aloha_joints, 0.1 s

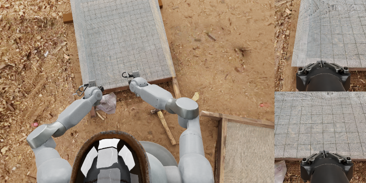R joints -4 82 -63 46 98 -24 31, 639 -5 96, 49 11 -87, 22 -97 0, 2. L joints 27 -57 31 -68 -90 21 -45, 584 247 96, 49 12 -87, 23 -97 0, 2. Camera 51 -44 1461, 35 1 -94, 0 -100 -1
[0.464, -1.000, 0.539, -1.186, -1.574, 0.372, -0.782, 0.02, -0.078, 1.433, -1.107, 0.804, 1.715, -0.419, 0.535, 0.02]

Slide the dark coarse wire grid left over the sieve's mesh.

[0.464, -0.998, 0.541, -1.189, -1.576, 0.370, -0.783, 0.17, -0.078, 1.433, -1.107, 0.804, 1.715, -0.419, 0.535, 0.16]
